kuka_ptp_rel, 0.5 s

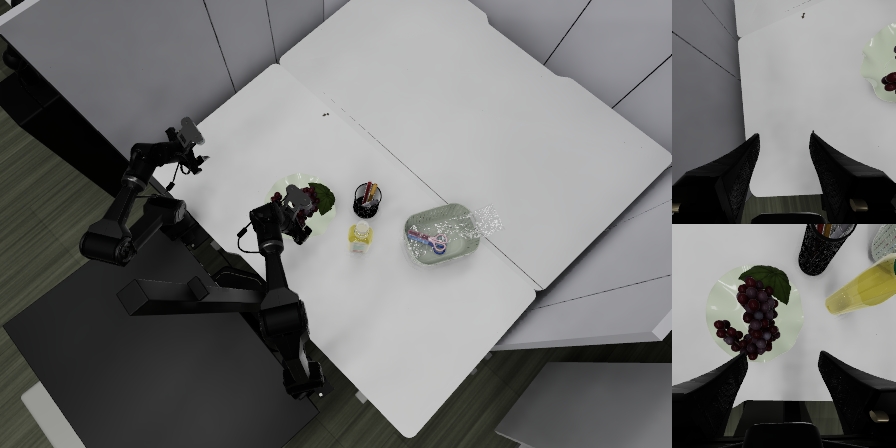R joints 63 111 -88 -16 64 59, 247 31 172, 33 2 -94, 13 -99 3, 85. L joints 35 42 -27 -15 47 53, 175 385 192, 54 17 -83, -10 -96 -26, 59. Camera 77 -315 1392, 20 21 -96, 75 -66 1

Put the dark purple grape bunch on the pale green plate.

R: PTP_REL {A1 0.60, A2 -4.61, A3 4.38, A4 -0.41, A5 -0.14, A6 0.83}
R: GRIP(86.3)
L: GRIP(59.6)
